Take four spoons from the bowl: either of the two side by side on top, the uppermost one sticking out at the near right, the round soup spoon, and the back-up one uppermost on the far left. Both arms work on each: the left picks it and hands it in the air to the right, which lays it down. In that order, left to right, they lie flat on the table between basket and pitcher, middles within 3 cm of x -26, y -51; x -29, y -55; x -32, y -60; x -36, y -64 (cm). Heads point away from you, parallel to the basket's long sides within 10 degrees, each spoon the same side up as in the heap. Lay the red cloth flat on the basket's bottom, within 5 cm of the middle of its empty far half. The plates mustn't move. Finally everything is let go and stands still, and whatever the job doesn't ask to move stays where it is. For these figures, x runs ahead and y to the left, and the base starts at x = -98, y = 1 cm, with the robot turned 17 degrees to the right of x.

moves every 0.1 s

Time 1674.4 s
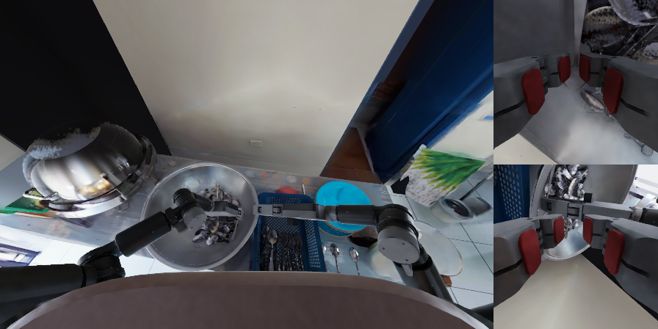C551 R511663319428562531432429481033e603627236 L489716334541589520409537519020e413617264 E500550

hold
hold
R500500500500500500507
hold
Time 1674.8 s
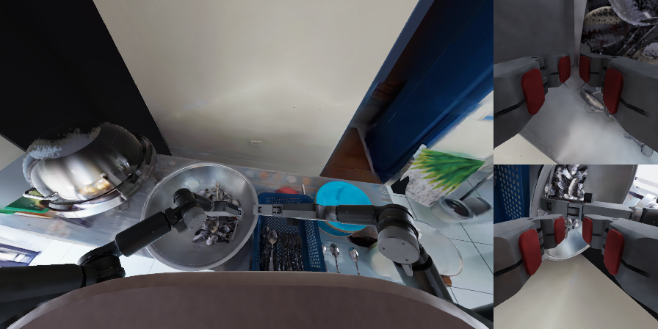C551 R511663319428562531432429481030e603627236 L489716334541589520409537519020e413617264 E500550

hold
R500500500500500500507
hold
hold
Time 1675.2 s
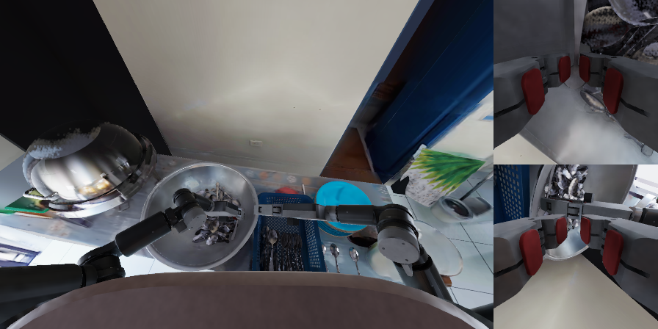C551 R511662319428562531432429481027e603627236 L489716334541589520409537519020e413617264 E500550

R500500500500500500507
hold
hold
R501500500500500500505
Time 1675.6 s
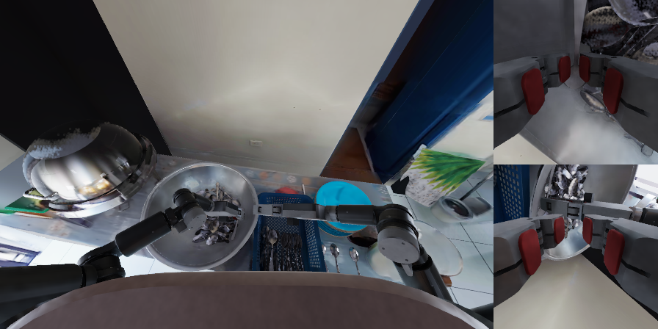C551 R511662319427562531432429481034e603627236 L489716334541589520409537519020e413617264 E500550

hold
hold
hold
hold
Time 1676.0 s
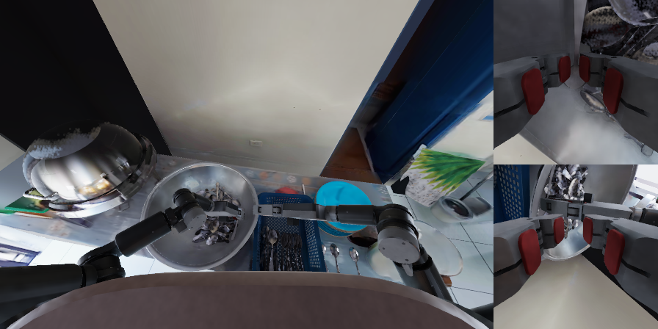C551 R511663319427562531432429481035e603627236 L489716334541589520409537519020e413617264 E500550

hold
hold
hold
hold
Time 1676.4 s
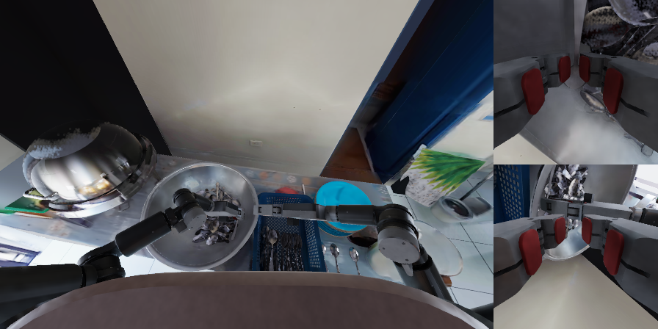C551 R511663319427562531432429481030e603627236 L489716334541589520409537519020e413617264 E500550

hold
R500500500500500500505
hold
hold
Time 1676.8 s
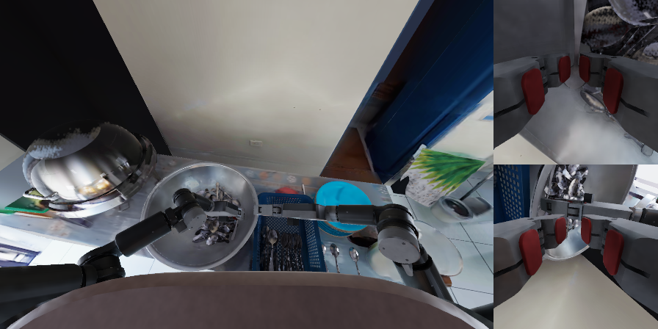C551 R511663319427562531432429481032e603627236 L489716334541589520409537519020e413617264 E500550

hold
hold
hold
R500501500500500500505
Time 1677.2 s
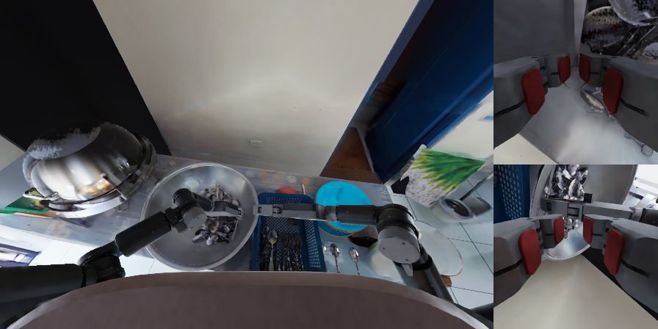C551 R511663319427562531432429481035e603627236 L489716334541589520409537519020e413617264 E500550

hold
hold
hold
hold
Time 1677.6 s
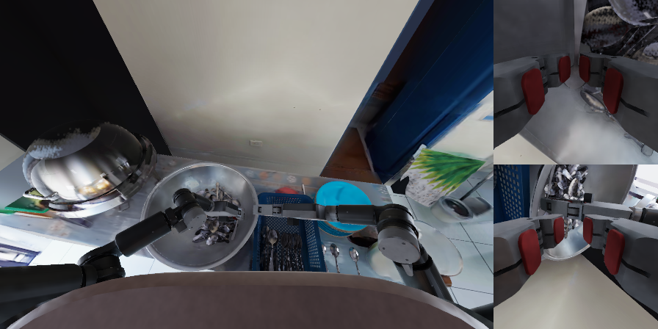C551 R511663319427562531432429481033e603627236 L489716334541589520409537519020e413617264 E500550

hold
hold
R500500500500500500506
hold
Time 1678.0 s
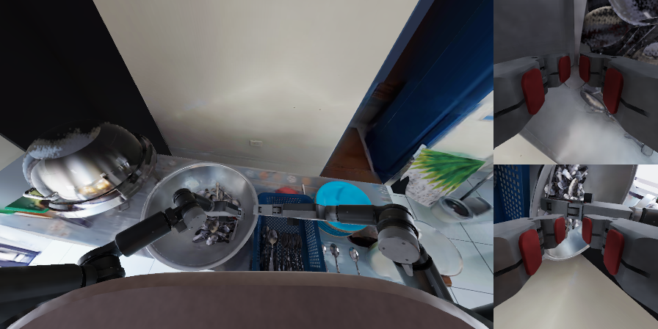C551 R511663319427562531432429481029e603627236 L489716334541589520409537519020e413617264 E500550

hold
R500500500500500500508
L499500500
L499498500
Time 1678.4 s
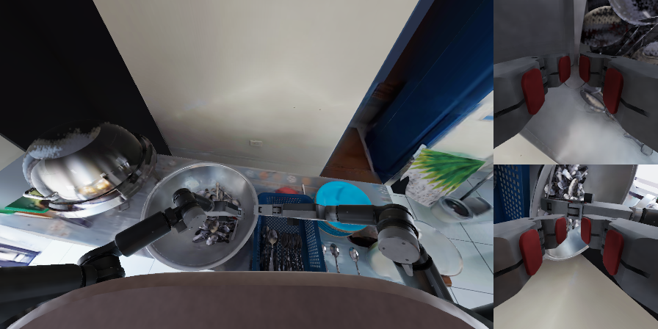C551 R511663319427562531432429481031e603627236 L489716334541589520409537519020e413617264 E500550

R500500500500500500505 L499499498
L499500496
L499500495
L499500496
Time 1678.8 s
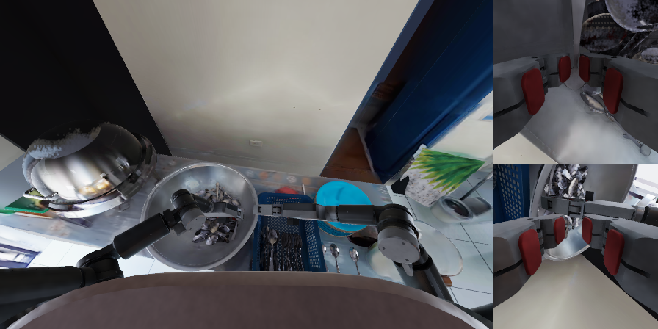C551 R511663319427562531432429481033e603627236 L489716332541589520409538518020e412618262 E500550

L499500496
L499500496
L499501497
R500500500500500500506 L499501497
